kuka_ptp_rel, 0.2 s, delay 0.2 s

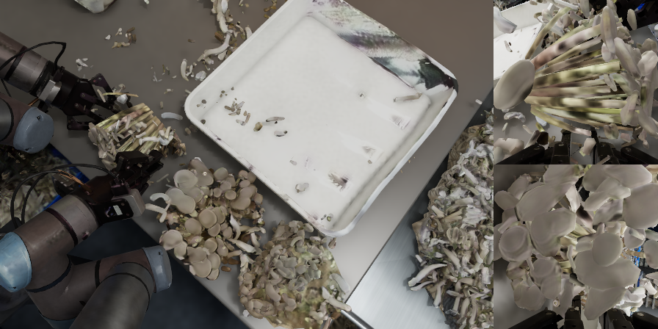R joints 150 -50 114 -205 -134 113, 370 236 96, 88 13 -46, 44 20 88, 21. L joints 111 -75 144 -167 -137 -72, 375 387 49, 36 -64 -68, -92 -14 -36, 22. Camera 328 -80 808, 22 25 -94, 72 -69 -1

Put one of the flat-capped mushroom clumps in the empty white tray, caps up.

R: PTP_REL {A1 -0.01, A2 -0.47, A3 0.09, A4 0.35, A5 0.01, A6 0.00}
R: GRIP(20.9)
L: PTP_REL {A1 0.07, A2 -0.55, A3 -0.15, A4 0.75, A5 -0.01, A6 0.09}
L: GRIP(21.4)
